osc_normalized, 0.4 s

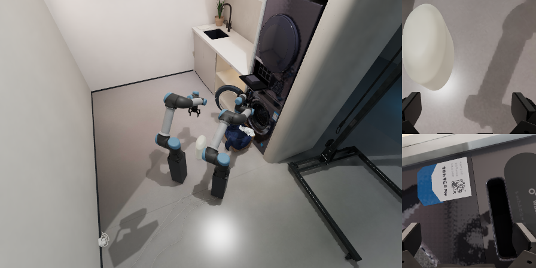R 991 -255 727, 95 -26 -14, 8 -24 97, 85. L 580 300 499, -40 -7 -91, -17 99 0, 85. Camera -968 -424 2073, 62 25 -74, 38 -93 0

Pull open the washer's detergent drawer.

[0.114, -0.079, -0.040, 0.000, 0.000, 0.000, -1.00, 0.000, 0.000, 0.000, 0.000, 0.000, 0.000, -1.00]
